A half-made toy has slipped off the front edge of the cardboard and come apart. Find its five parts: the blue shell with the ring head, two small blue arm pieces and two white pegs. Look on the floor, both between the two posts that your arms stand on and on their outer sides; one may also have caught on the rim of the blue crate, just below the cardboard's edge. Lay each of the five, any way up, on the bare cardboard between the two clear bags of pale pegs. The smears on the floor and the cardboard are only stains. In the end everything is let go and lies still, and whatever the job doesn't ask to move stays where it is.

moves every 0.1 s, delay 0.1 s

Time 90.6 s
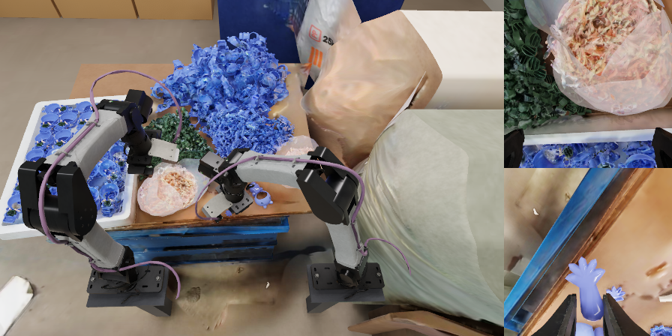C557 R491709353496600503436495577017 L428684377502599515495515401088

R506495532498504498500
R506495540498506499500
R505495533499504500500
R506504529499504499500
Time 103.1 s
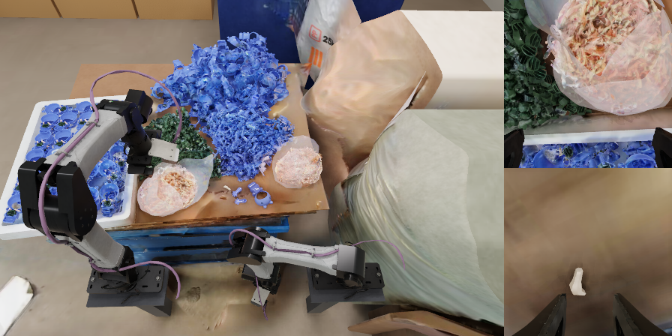C557 R523828319501600509408498540031 L428684377502599515495515401088

R509509498
R508508498
R508509499
R508510499
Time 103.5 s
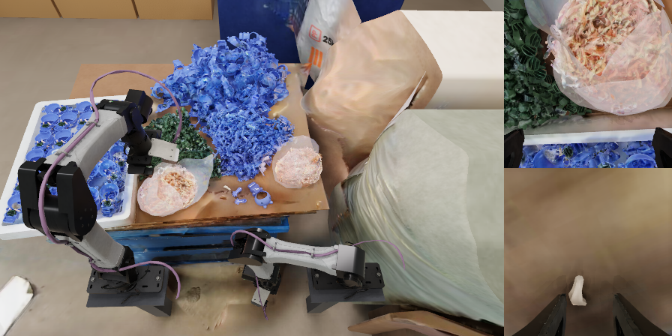C557 R523831319501600509408498540031 L428684377502599515495515401088

R509508498
R509505497
R509503497
R507502498
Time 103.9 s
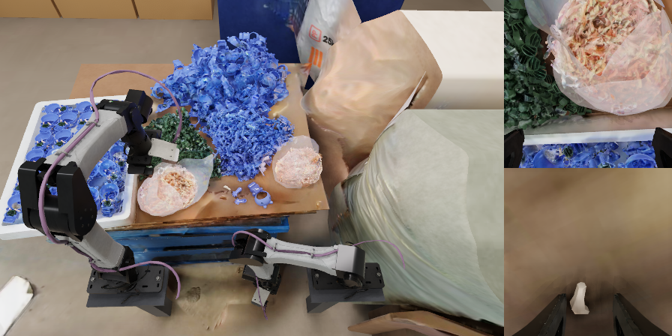C557 R523833320501600509408498540031 L428684377502599515495515401088

R507502498
R507502498
R508502498
R507502498
R508502498
R507502498
R507502498
R507502498
R507502498
R508502497
R511502496
R513502495500500497500
R513502494
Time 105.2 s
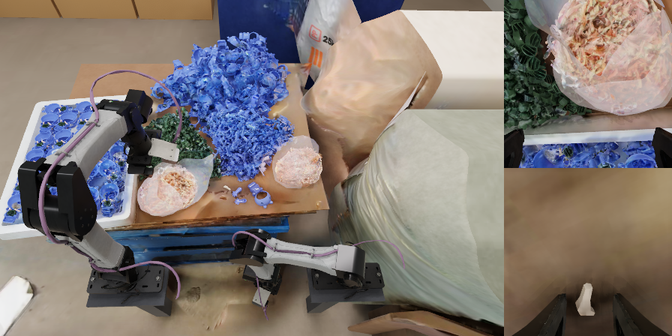C557 R525833319503600508408499540031 L428684377502599515495515401088

R511501495
R509500496
R506499497
R502499498
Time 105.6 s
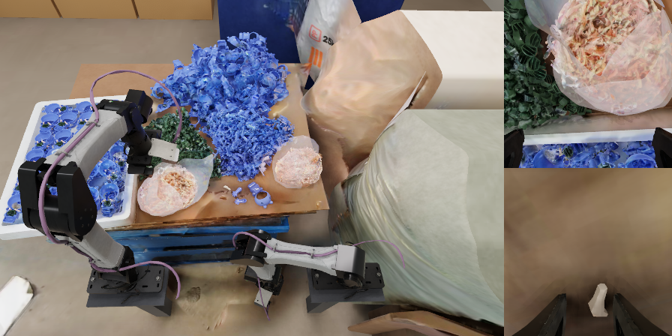C557 R527834319504600508408501540031 L428684377502599515495515401088

R499499499
R496498501500501501500
R494498502
R494498502
R494498501
R494498500
R494498500
R494498501
R494498501
R494498501
R494498501
R494498501
R494498501
R494498501
R494498501
R494498501
R494498502500501502495
R494499502500501502495
R494498502500500502494
R494498501501500502494
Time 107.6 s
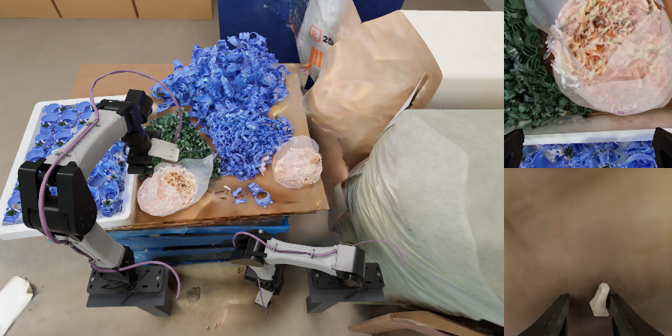C557 R527834319505600508408501540027 L428684377502599515495515401088

R494498501501500502494
R494498501500500502494
R494498502500500502494
R494498502500500502494
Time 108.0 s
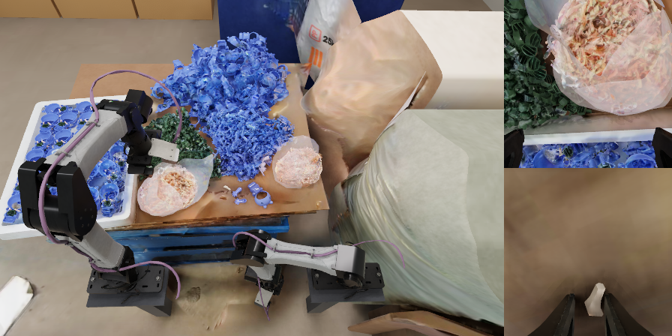C557 R527834319505600508408501540019 L428684377502599515495515401088

R494498501501500502494
R494498501500500502494
R494498501500500502495
R494499502500500502495
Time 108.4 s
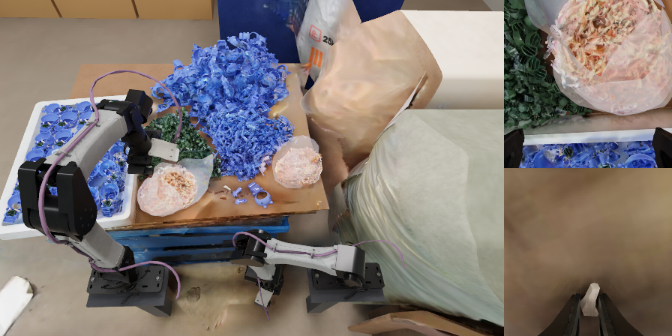C557 R527834319505600508408501540012 L428684377502599515495515401088

R494499501501500502495
R494498501500500502495
R494498501500500502507
R494498502
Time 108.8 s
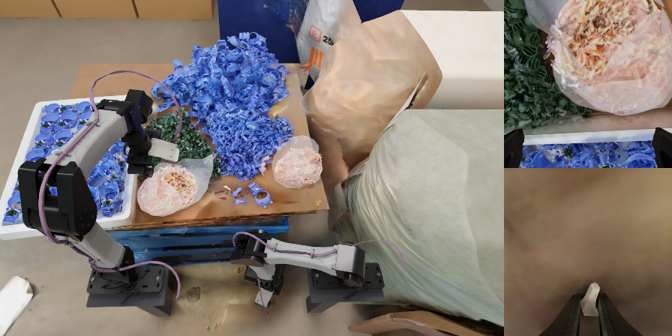C557 R527834319505600508408501540012 L428684377502599515495515401088

R494498501
R494498501
R494498501
R494499501
R494498501
R494499501
R494499501
R495499501
R495499501
R495499501
R495499501
R492485501
R490471500
R486452500499502501500
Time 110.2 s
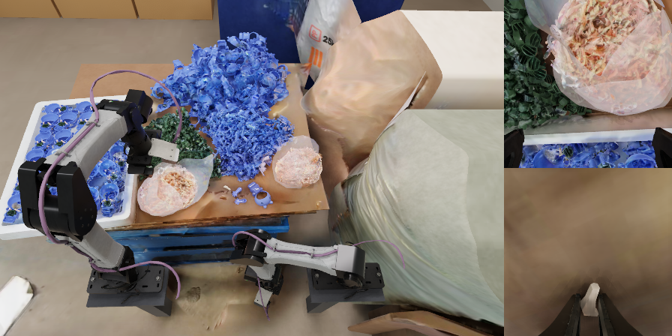C557 R526831319504600508408501540012 L428684377502599515495515401088

R481443500498504502500
R478438500497507502500
R480436498496508501500
R484436495495509499500
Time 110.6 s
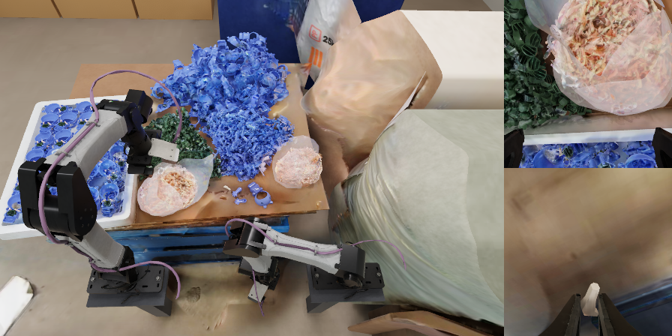C557 R519812321502600508410498544012 L428684377502599515495515401088

R489436493495509498500
R491436490495509497500
R493436488496509497500
R492436486496510497500
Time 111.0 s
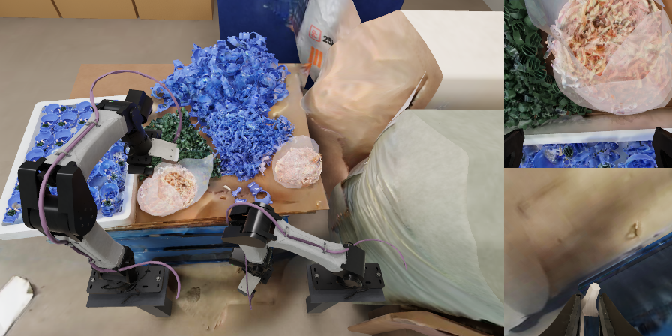C557 R511789321499600506414496551012 L428684377502599515495515401088

R493436486497510497500
R494436488497511497500
R496436489497511497500
R501436493495512497500
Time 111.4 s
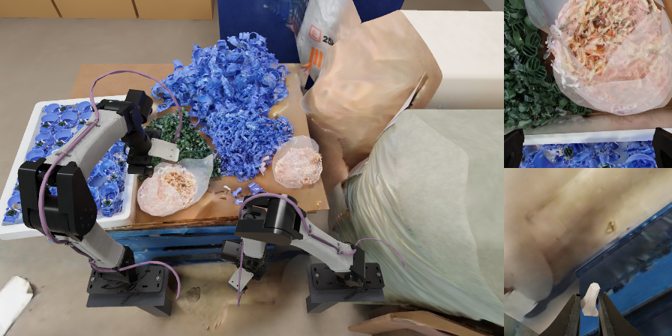C557 R504767319496600505419494558012 L428684377502599515495515401088

R502435497494512499500
R506436505492513499500
R508438512491514500500
R507442523491514499500
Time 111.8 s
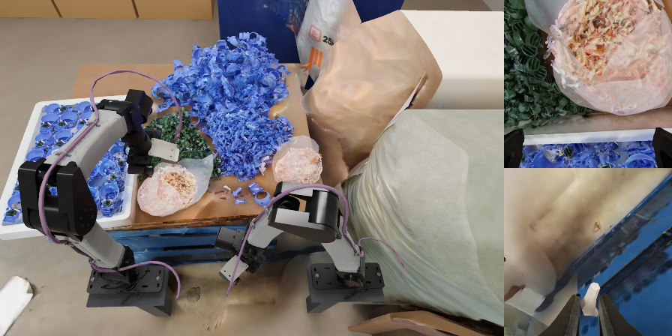C557 R500744321490599503427491567012 L428684377502599515495515401088

R502444527491513500500
R493447533493512500500
R490450537494510499500
R489461534495507496500
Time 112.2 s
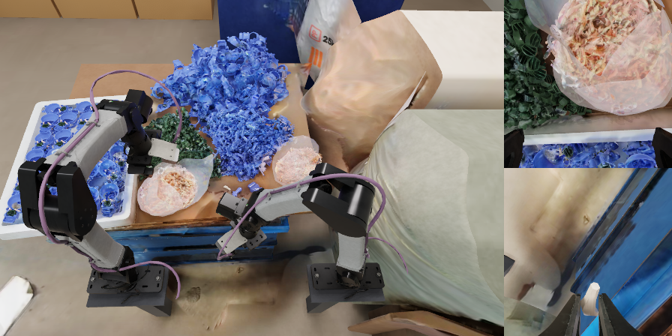C557 R498726333487599500440492579012 L428684377502599515495515401088

R490470530496506494500
R492480526496505492500
R499495514496503491500
R498500517497503489500
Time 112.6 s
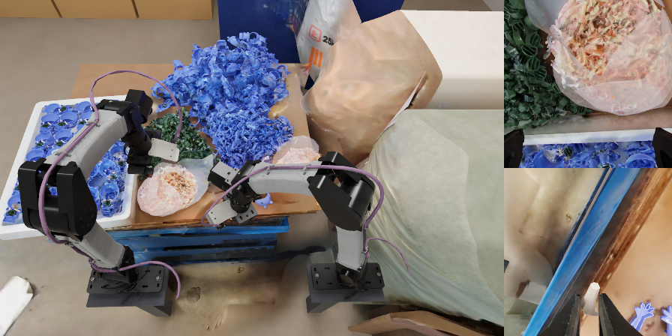C557 R491713346486599501447492584012 L428684377502599515495515401088

R495500524499504488500
R490498531500505489500
R489503534502505489500
R494510529501505488500
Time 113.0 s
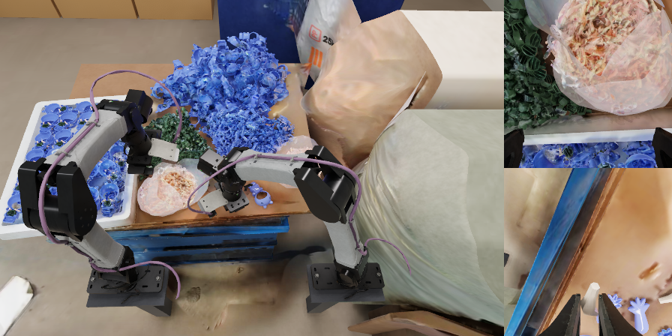C557 R487711355493600501450495586012 L428684377502599515495515401088

R497515525501505487500
R501516518500504488500
R504517512500504490500
R504518508500503493500
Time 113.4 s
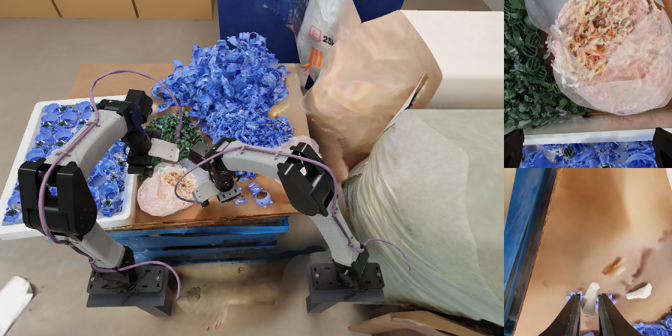C557 R484713363501600504453497588012 L428684377502599515495515401088

R504519506500502494500
R502519506500502495500
R500518507500502496500
R499517507500502497500
